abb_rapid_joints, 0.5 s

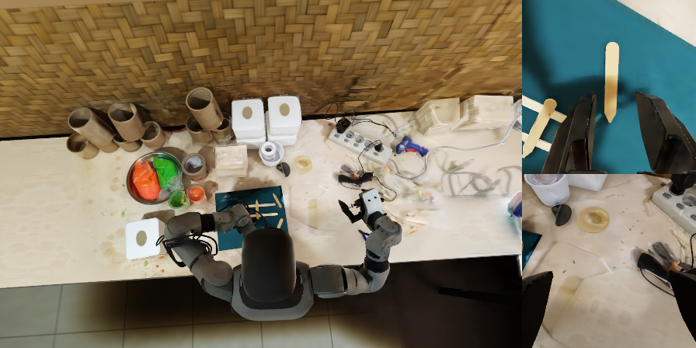R joints -9 -46 -48 -39 7 81 76, 241 -275 200, 74 33 -59, 38 -92 -4, 82. L joints -80 59 -92 -30 4 20 -65, 169 79 37, -17 -8 -98, -53 85 2, 29. Camera 45 23 1089, 30 0 -95, -3 -100 -1
T_ROB_R: MoveAbsJ [-9.3,-46.1,-48.2,-38.9,7.4,80.9,76.4], vmax, fine, tool0;
T_ROB_R: g_MoveTo 81.8;
T_ROB_L: MoveAbsJ [-80.1,59.4,-92.5,-30.2,3.8,19.9,-65.0], vmax, fine, tool0;
T_ROB_L: g_MoveTo 29.0;

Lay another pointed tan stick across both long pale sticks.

T_ROB_L: MoveAbsJ [-78.2,56.9,-93.8,-26.0,5.9,18.3,-62.7], vmax, fine, tool0;
T_ROB_L: g_MoveTo 29.5;
